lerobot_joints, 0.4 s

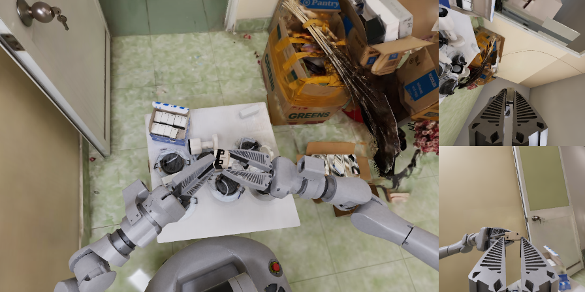R joints -64 -69 -23 -104 72 28 41, 476 -117 305, 52 84 14, 85 -50 -17, 42. L joints 50 18 7 -96 -150 52 33, 490 -72 308, 37 -92 7, 31 20 93, 20. Base. Camera 328 39 917, 30 -22 -93, -36 -93 11
{"right_j1.pos": -63.7, "right_j2.pos": -69.2, "right_j3.pos": -23.0, "right_j4.pos": -104.1, "right_j5.pos": 71.7, "right_j6.pos": 28.4, "right_j7.pos": 41.3, "right_grip.pos": 35, "left_j1.pos": 49.9, "left_j2.pos": 18.2, "left_j3.pos": 7.2, "left_j4.pos": -95.9, "left_j5.pos": -150.0, "left_j6.pos": 52.5, "left_j7.pos": 32.7, "left_grip.pos": 17, "forward.pos": 0.0, "left.pos": 0.0, "turn_left.pos": 0.0}

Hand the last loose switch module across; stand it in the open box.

{"right_j1.pos": -63.8, "right_j2.pos": -68.9, "right_j3.pos": -23.1, "right_j4.pos": -104.1, "right_j5.pos": 71.3, "right_j6.pos": 28.4, "right_j7.pos": 41.4, "right_grip.pos": 50, "left_j1.pos": 49.9, "left_j2.pos": 18.3, "left_j3.pos": 7.2, "left_j4.pos": -96.3, "left_j5.pos": -150.2, "left_j6.pos": 52.2, "left_j7.pos": 33.0, "left_grip.pos": 10, "forward.pos": 0.0, "left.pos": 0.0, "turn_left.pos": 0.0}
